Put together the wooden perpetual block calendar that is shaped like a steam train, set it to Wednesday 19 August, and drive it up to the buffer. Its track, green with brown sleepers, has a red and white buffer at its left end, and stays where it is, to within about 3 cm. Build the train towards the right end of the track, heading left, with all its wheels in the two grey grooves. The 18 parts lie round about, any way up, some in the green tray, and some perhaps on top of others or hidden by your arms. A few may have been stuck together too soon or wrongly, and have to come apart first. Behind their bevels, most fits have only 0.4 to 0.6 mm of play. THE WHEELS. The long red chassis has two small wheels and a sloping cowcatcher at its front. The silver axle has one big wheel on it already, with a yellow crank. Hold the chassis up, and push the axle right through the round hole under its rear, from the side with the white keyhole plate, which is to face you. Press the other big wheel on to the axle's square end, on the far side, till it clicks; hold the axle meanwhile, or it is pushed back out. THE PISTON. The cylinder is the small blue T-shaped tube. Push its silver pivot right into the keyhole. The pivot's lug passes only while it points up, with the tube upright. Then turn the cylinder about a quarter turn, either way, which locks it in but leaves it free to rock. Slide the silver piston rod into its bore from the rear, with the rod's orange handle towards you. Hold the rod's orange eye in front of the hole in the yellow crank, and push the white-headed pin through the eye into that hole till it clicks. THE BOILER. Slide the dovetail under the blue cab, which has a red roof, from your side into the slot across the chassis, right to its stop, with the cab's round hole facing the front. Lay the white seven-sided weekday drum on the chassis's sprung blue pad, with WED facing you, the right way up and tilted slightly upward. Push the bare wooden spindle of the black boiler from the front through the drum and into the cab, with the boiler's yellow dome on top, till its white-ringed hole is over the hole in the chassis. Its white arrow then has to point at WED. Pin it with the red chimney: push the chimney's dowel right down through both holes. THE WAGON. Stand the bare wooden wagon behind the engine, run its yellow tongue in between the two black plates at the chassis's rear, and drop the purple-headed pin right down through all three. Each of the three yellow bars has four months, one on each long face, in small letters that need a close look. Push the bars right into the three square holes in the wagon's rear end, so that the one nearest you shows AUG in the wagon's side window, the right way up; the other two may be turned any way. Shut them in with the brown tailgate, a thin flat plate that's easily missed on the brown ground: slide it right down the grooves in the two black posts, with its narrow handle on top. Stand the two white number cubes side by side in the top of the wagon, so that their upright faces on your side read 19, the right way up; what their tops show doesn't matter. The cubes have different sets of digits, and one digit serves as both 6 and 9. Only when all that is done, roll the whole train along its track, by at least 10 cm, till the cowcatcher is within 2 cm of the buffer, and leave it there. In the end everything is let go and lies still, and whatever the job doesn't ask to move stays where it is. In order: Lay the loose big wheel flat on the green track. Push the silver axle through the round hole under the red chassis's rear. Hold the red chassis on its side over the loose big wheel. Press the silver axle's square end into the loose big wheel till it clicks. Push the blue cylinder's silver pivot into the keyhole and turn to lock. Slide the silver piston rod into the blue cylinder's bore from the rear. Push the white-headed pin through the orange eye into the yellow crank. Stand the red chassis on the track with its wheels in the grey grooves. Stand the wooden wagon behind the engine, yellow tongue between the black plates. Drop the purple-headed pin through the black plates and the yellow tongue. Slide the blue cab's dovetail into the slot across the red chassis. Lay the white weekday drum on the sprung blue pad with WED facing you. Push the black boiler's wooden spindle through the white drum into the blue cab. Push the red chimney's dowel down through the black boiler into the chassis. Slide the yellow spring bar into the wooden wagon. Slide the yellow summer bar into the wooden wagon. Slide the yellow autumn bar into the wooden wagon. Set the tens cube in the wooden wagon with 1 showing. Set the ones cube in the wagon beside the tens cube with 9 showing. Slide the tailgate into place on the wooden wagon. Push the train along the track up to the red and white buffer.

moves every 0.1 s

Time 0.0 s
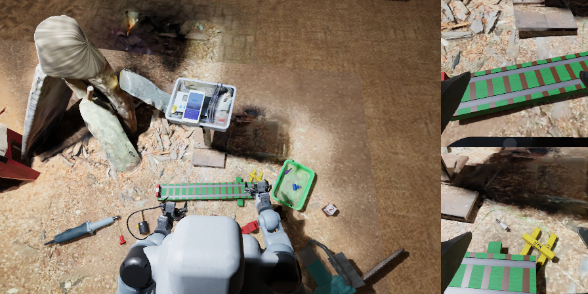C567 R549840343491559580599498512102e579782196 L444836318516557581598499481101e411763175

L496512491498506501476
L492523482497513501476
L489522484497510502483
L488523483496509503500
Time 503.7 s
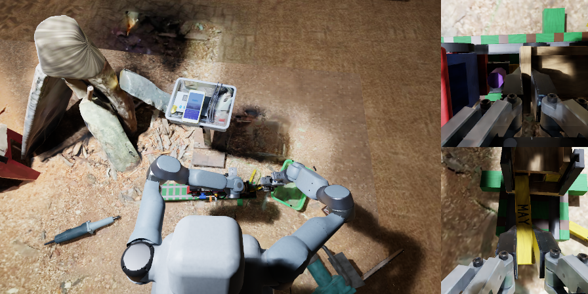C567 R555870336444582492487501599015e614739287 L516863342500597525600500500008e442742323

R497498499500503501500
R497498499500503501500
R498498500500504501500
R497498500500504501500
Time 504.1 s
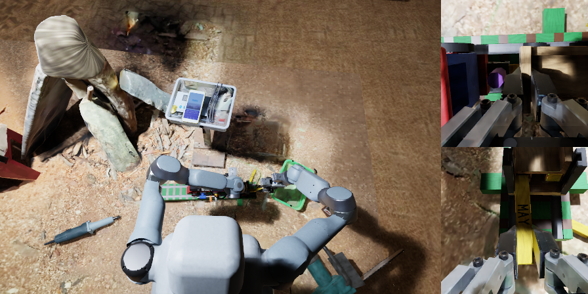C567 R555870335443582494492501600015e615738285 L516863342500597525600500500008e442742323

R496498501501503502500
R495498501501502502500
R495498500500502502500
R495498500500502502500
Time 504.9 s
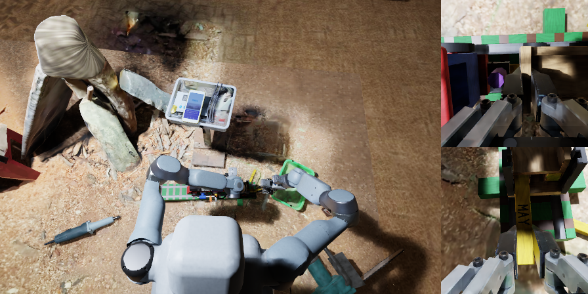C567 R554870334441581498499501600015e617739283 L516863342500597525600500500008e442742323

R493497500
R494497501
R495498501
R496498501
R496498501
R496498501
R496498501
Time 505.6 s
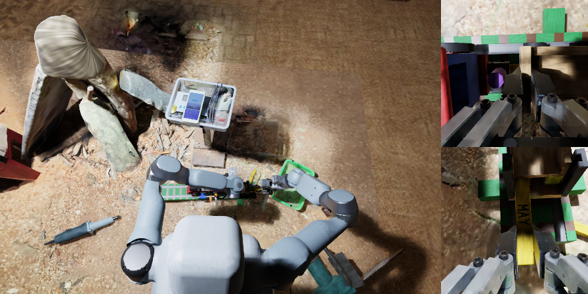C567 R553870334441580499499501600015e617739283 L516863342500597525600500500008e442742323

R497498501
R498498501
R498498501
R498499501
R499499500
hold
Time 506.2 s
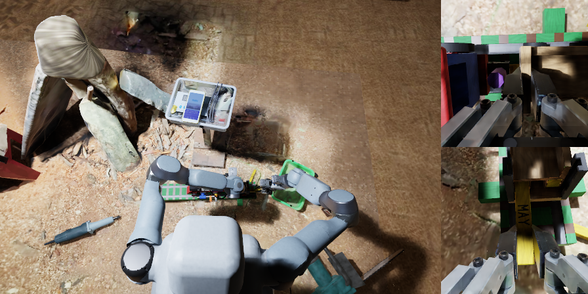C567 R553870334440580498499501600015e617739283 L516863342500597525600500500008e442742323

hold
hold
hold
hold
R501500500500500500514
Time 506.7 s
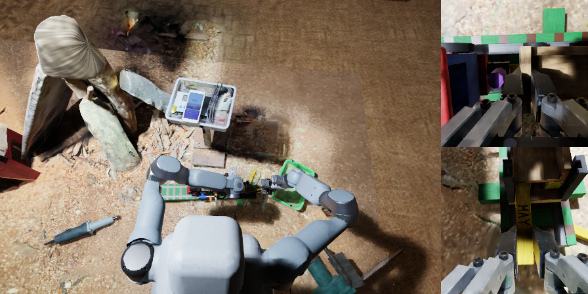C567 R552870334440580498499501600017e617739283 L516863342500597525600500500008e442742323

R501500500500500500509
R501501500500500499505
hold
R510501501500500503500
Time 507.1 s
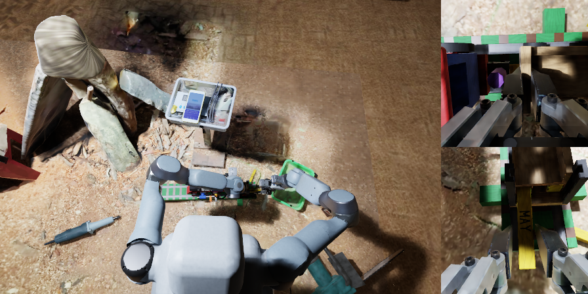C567 R552869334439579498498501600024e617739283 L516863342500597525600500500008e442742323

R518501502500501506500
R525504503500502506500
R522504502500501505500
R517504502500501503500
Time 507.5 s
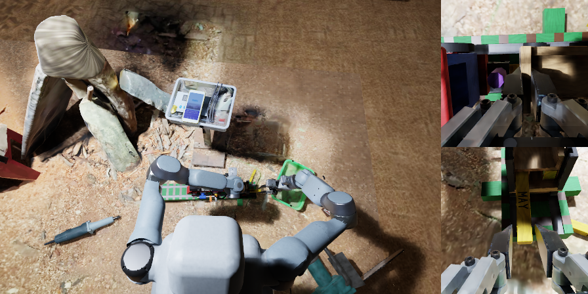C567 R558869334432573498498501600024e616742282 L516863342500597525600500500008e442742323

R512503502500501503500
R511503501500501503500
R512503501499501502500
R511503501499501502500e498512494
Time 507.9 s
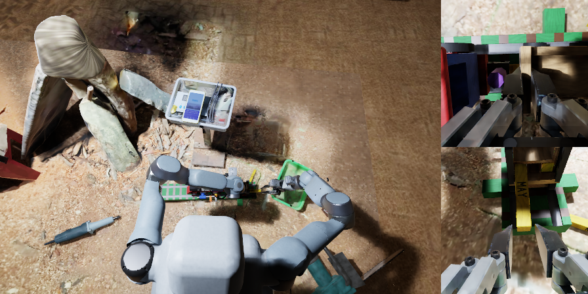C567 R562869334428569499499501600024e615745281 L516863342500597525600500500008e442742323

R508502502e499512493
R506505502500501508500
R505506501500501514500
R510511500500502507500
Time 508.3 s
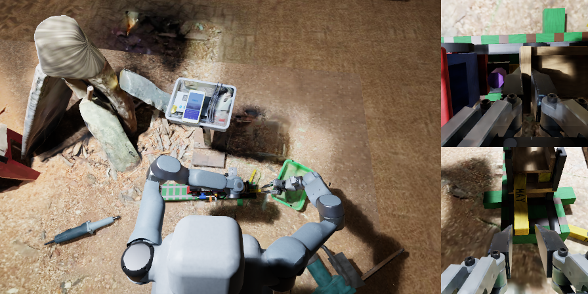C567 R562869334419559499499500600024e610754281 L516863342500597525600500500008e442742323

R512509500
R506502502500501499476
R502501501500500500476
R501501500500500500486
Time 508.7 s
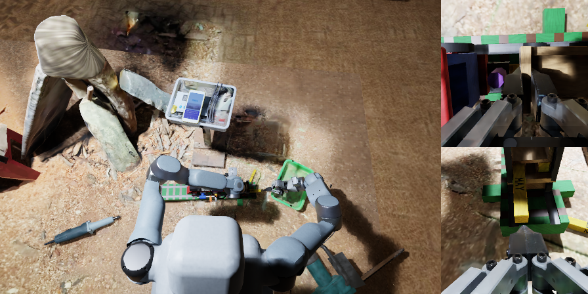C567 R564870335419559500500500600000e609756281 L516863342500597525600500500008e442742323

hold
R501502500
R502502500
R502501500
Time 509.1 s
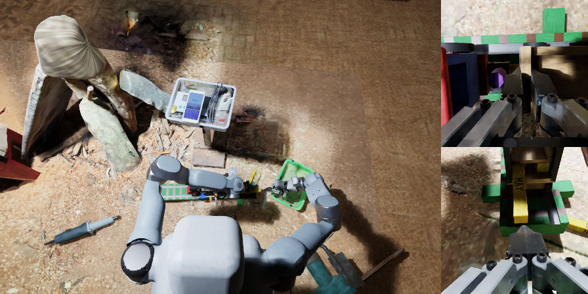C567 R564870335419559500500500600000e609756281 L516863342500597525600500500008e442742323

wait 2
R501501499
R501501499
R501501500
R502501500
R502501500
R502501500
R502502501
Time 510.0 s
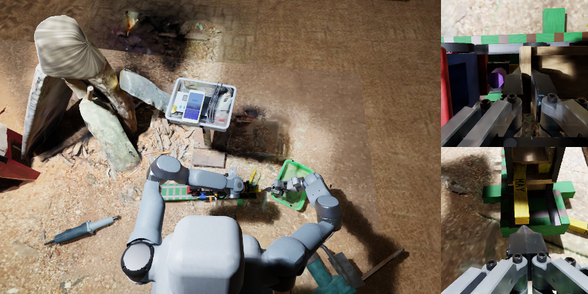C567 R564870334419559500500500600000e609756281 L516863342500597525600500500008e442742323

R502502500
hold
hold
hold
R497500500
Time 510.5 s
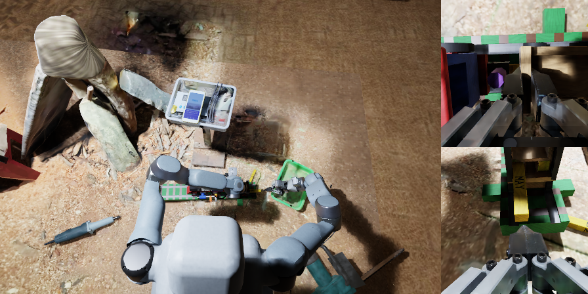C567 R564871334419559500500500600000e609757281 L516863342500597525600500500008e442742323

R495500500
R494500500
R495500500
R496500500e504502493
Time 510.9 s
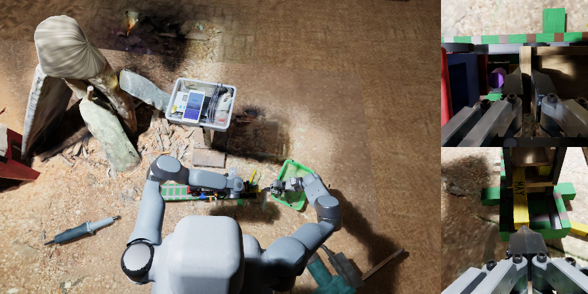C567 R562871334419559499499500600000e609756280 L516863342500597525600500500008e442742323

R496499500e504503491
R495497502
R495497501
R496497500
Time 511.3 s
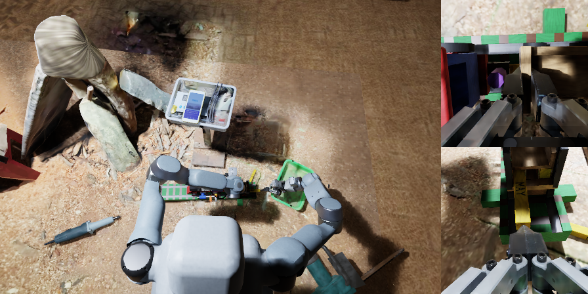C567 R560870334419559500500500600000e610757278 L516863342500597525600500500008e442742323

R497497500
R496497501
R495498501e503503492
R494499500e503505491
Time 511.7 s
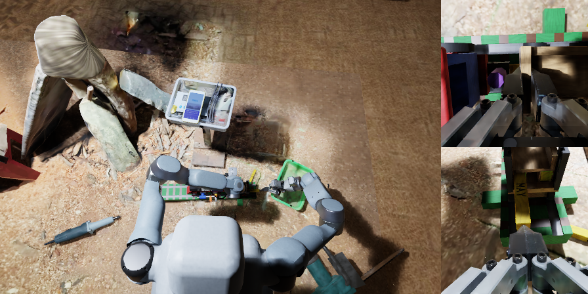C567 R559870335420560499500500600000e611757277 L516863342500597525600500500008e442742323

R492498501
R491499500
R491499500
R493500500
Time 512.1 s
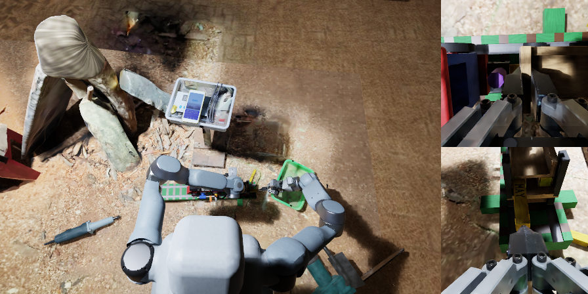C567 R557869335419559500500500600000e611758276 L516863342500597525600500500008e442742323

R492499499
R490499499e501504493
R488499499e500506493
R487498500
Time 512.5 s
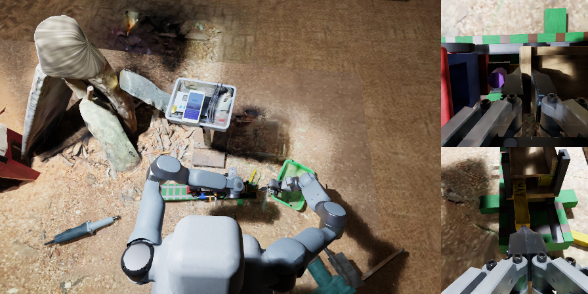C567 R557870335420560500501500600000e611758274 L516863342500597525600500500008e442742323

R500500500500500500500
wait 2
R498500500
R498500500
R498501500499499501500
R499502501499498502500
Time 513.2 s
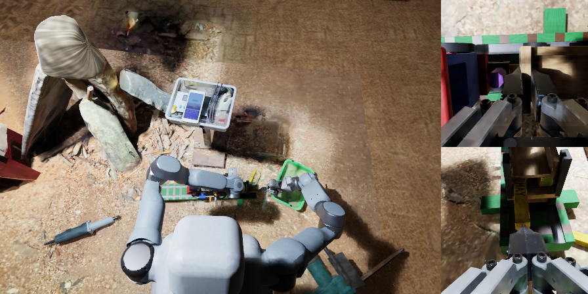C567 R556870334419559499499501600000e611759275 L516863342500597525600500500008e442742323

R499501502
R502500502
R501498501
R500498501
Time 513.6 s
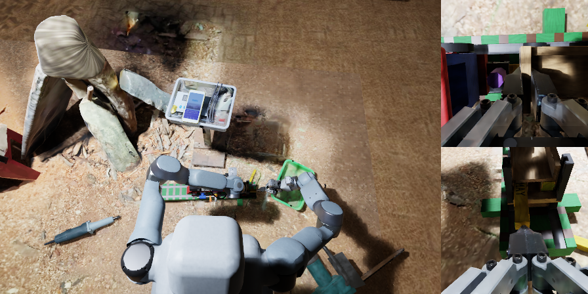C567 R555870335419558498498501600000e609760275 L516863342500597525600500500008e442742323

R498498501e500504494
R498499501e500505494
R496498501
R497499500
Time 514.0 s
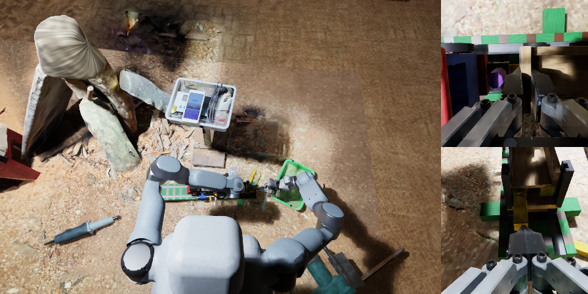C567 R553869335419558498498501600000e610761274 L516863342500597525600500500008e442742323

R497499500
R497500500
R496500500
R495501499
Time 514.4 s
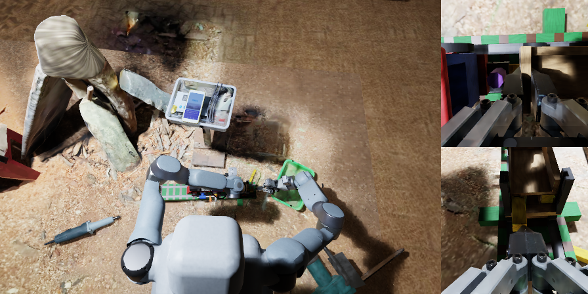C567 R550869335419558498499501600000e610761273 L516863342500597525600500500008e442742323

R496501499e499506495
R497501498e499506494
R494500500
R494500500
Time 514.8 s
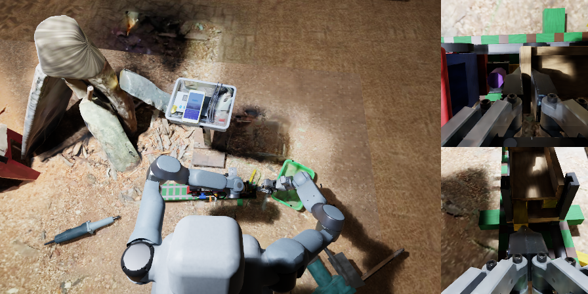C567 R548869335419559498499501600000e610762272 L516863342500597525600500500008e442742323

R495500500
R494500500
R495501500
R495501499
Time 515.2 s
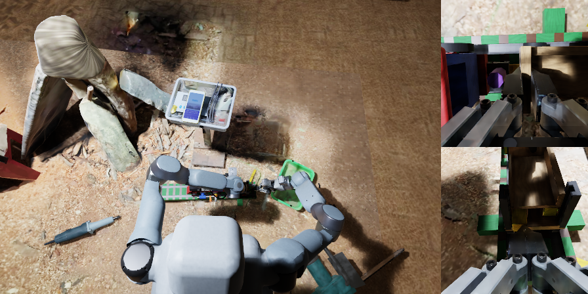C567 R546869335419558498499501600000e609763272 L516863342500597525600500500008e442742323

R495501499
R495501499e498505496
R495502498e498506495
R493500500
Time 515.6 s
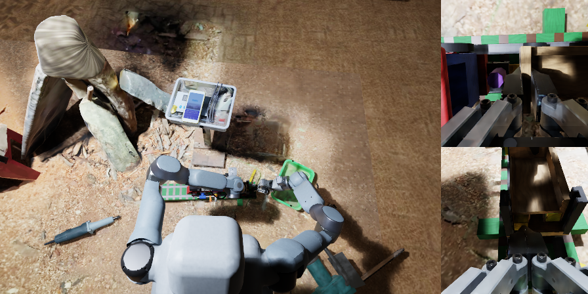C567 R543869335419559498499501600000e609764271 L516863342500597525600500500008e442742323

R494500500
R495500500
R496500500
R496500500
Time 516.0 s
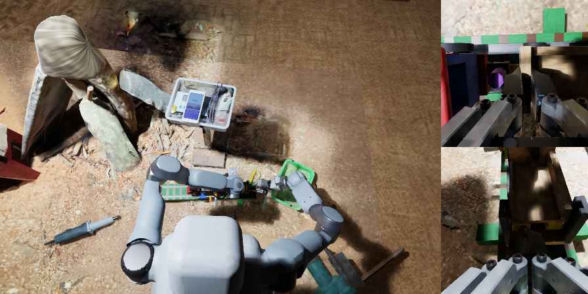C567 R541869335419559498499501600000e609764271 L516863342500597525600500500008e442742323

R497501500
R496500500
R495500500
R493500499
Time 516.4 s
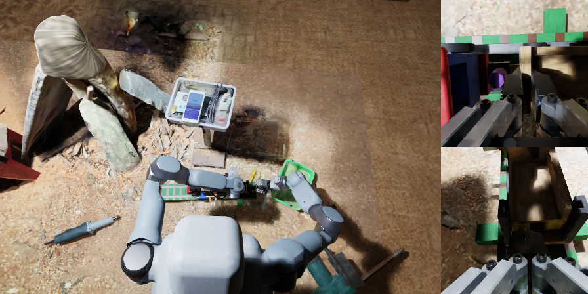C567 R541869335419559498499501600000e609764271 L516863342500597525600500500008e442742323

R493500499
R492499499
R500500500
R500500500500500500500
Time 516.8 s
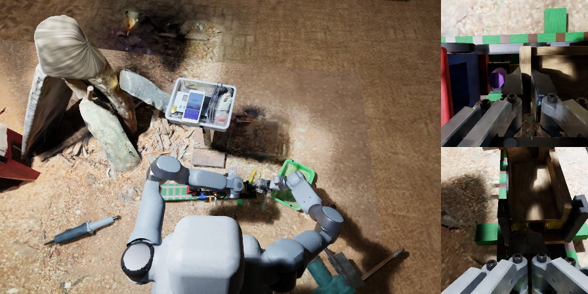C567 R541870335419559498499501600000e609764271 L516863342500597525600500500008e442742323

hold
hold
hold
hold
R511494499
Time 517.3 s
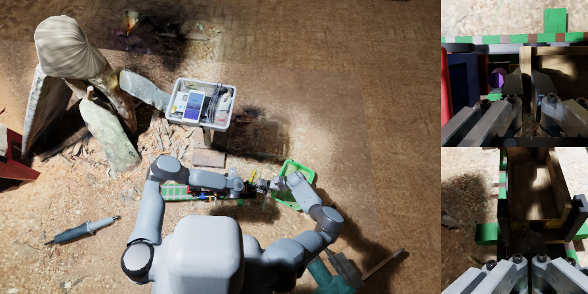C567 R541869335419559498499502600000e610764270 L516863342500597525600500500008e442742323

R522488498500501501500
R527482502502500499500
R525479506503498497500
R513489511505492493524
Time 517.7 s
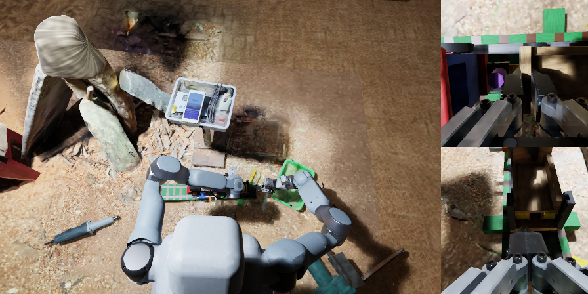C567 R549863335421562497496499600002e613759269 L516863342500597525600500500008e442742323

R506502516507488490524
R502507518508487490519
R503509518508487489505
R506510518508487489500
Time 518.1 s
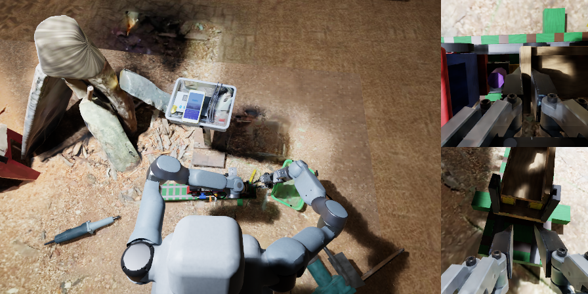C567 R550866341433573490476490597023e610758276 L516863342500597525600500500008e442742323

R504509518508487489500e487503516
R505509517508487489500e487503515
R503508518508487490500
R503508519508487489500
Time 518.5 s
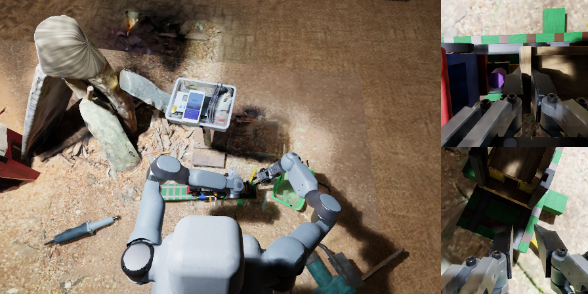C567 R551870347448584487455486588023e605759283 L516863342500597525600500500008e442742323

R504509518508487489500
R504509517508487489500
R504509516507486489500
R504509516507486489500
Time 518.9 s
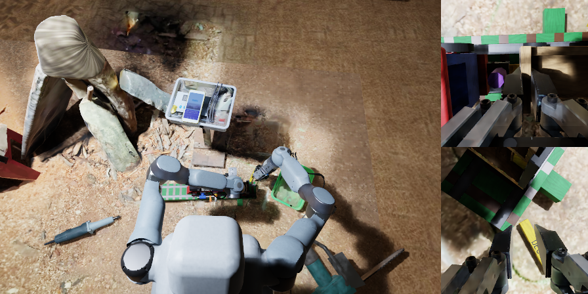C567 R552874354465593488436485575023e600758289 L516863342500597525600500500008e442742323

R503509517508487489500
R505510516508487489500
R504510515507487489500
R502505510504492493500
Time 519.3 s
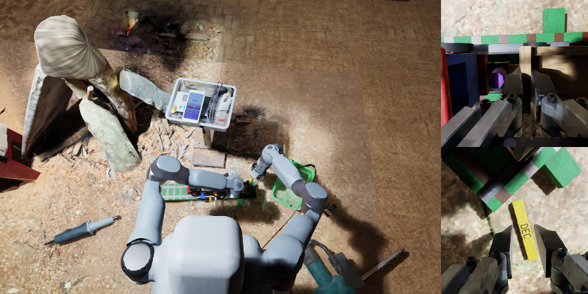C567 R552878360480598492421489561023e595758294 L516863342500597525600500500008e442742323

R503504509504494494500
R508506511505493493500
R503506510505492494500
R502503506503495496500
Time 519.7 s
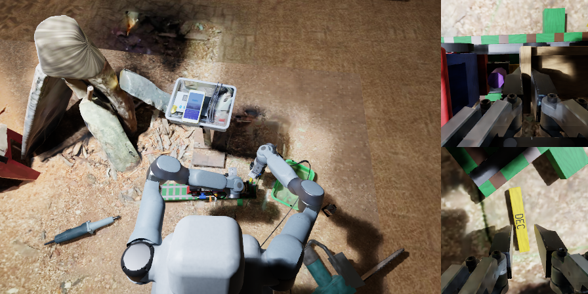C567 R552880363489599497415492552023e593758296 L516863342500597525600500500008e442742323

R504503505502497496500
R504503507503496495500
R503504508503495495500e494495508
R504504507503494495500e495494508
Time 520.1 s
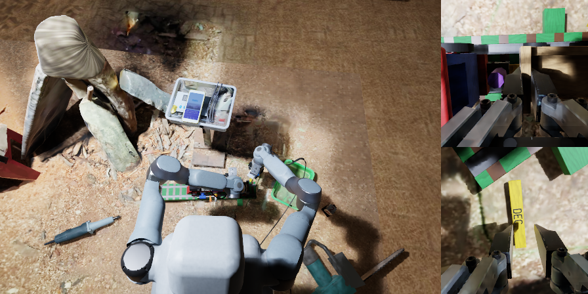C567 R552881365494600500411495545023e591757298 L516863342500597525600500500008e442742323

R506503507503495495500
R506502504502498497500
R504500502
R503500502
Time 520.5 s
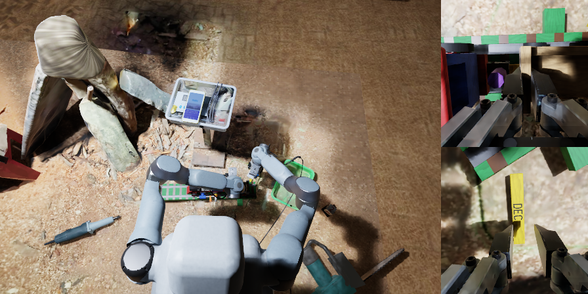C567 R553882366497600502409497542023e590756299 L516863342500597525600500500008e442742323

R504500502
R504500502
R504500502
R504500502
R503500501
R502500501
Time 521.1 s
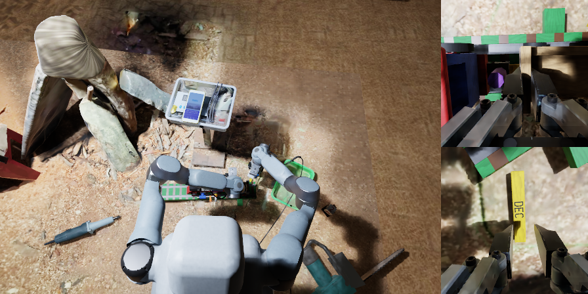C567 R553882367498600502410497543023e589757300 L516863342500597525600500500008e442742323

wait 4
R501509500499500499500
R501517500
R501520498498500498500
R504518496
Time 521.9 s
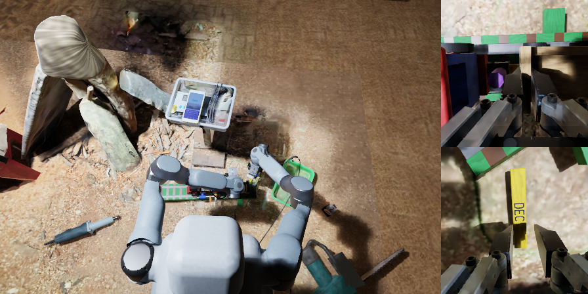C567 R553887367500600501409499542023e585759301 L516863342500597525600500500008e442742323

R502514498
R503511498
R502510498
R501508498
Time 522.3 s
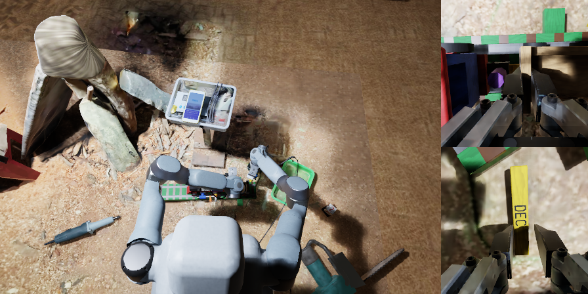C567 R554891367500600501409500543023e581761301 L516863342500597525600500500008e442742323

R501508497
R501509497
R501508497
R501505498e497498503
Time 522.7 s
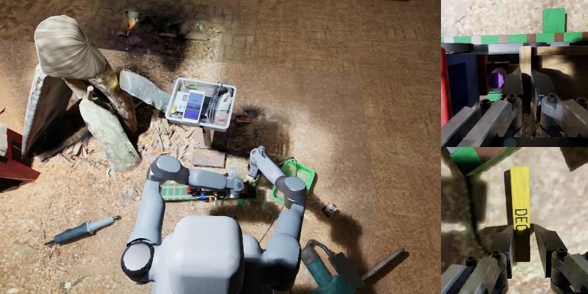C567 R554893367500600500410500543023e579762302 L516863342500597525600500500008e442742323

R501502498e499497503
R501502498500500499477
R501502497500500500477
R501502497500500500487
